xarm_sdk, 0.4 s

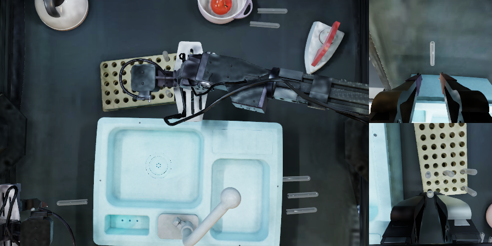R 107 8 99, 1 21 -98, 100 1 1, 9. L -161 294 112, 1 -34 -94, 100 6 -1, 25. Camera 3 1 875, 4 0 -100, 1 -100 0
right.set_servo_cartesian([106.6, 7.7, 98.5, 179.3, -12.0, 90.8])
right.set_gripper_position(127)
left.set_servo_cartesian([-160.9, 293.6, 111.9, -179.3, 19.6, 93.5])
left.set_gripper_position(347)

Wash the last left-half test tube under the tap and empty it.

right.set_servo_cartesian([106.8, 5.3, 93.9, 179.4, -11.5, 90.7])
right.set_gripper_position(0)
left.set_servo_cartesian([-155.7, 292.3, 106.8, -180.4, 19.8, 93.2])
left.set_gripper_position(345)
